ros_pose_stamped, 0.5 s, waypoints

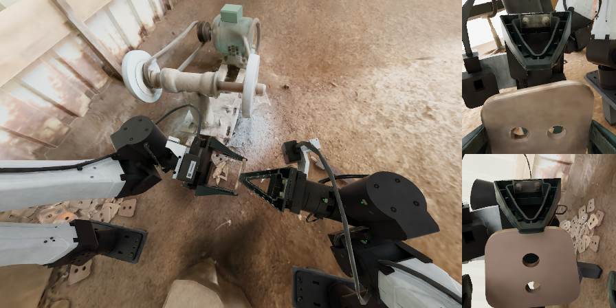R 206 -75 317, 13 99 -3, 21 -6 -98, 97. L 211 -47 321, -13 -99 -2, -96 13 -24, 69. Camera 135 -74 601, 39 15 -91, 17 -98 -9
right_pose: {position: {x: 0.2057, y: -0.0751, z: 0.3167}, orientation: {x: -0.717, y: -0.032, z: -0.123, w: 0.685}}
right_gripper: {position: 0.0974}
left_pose: {position: {x: 0.2105, y: -0.0465, z: 0.3209}, orientation: {x: 0.402, y: -0.589, z: 0.522, w: 0.467}}
left_gripper: {position: 0.0689}

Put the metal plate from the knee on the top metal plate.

right_pose: {position: {x: 0.2069, y: -0.0665, z: 0.3263}, orientation: {x: -0.710, y: -0.034, z: -0.134, w: 0.690}}
right_gripper: {position: 0.0981}
left_pose: {position: {x: 0.2098, y: -0.0467, z: 0.3252}, orientation: {x: 0.397, y: -0.590, z: 0.526, w: 0.467}}
left_gripper: {position: 0.0505}
